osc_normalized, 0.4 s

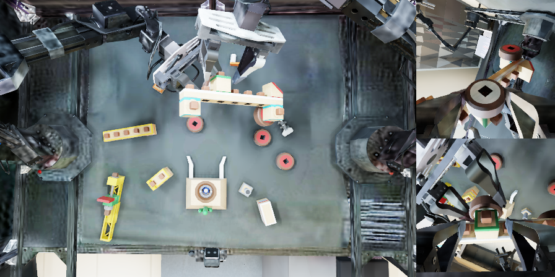R 143 -19 274, -51 32 -80, -1 -93 -37, 53. L 123 -3 231, -68 -73 -3, 71 -64 -28, 47. Camera -1 1 700, 4 2 -100, 1 -100 -2

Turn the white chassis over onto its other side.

[-0.035, 0.013, -0.085, 0.026, 0.009, 0.011, -0.71, 0.000, 0.000, -0.003, 0.000, -0.005, 0.000, 0.96]
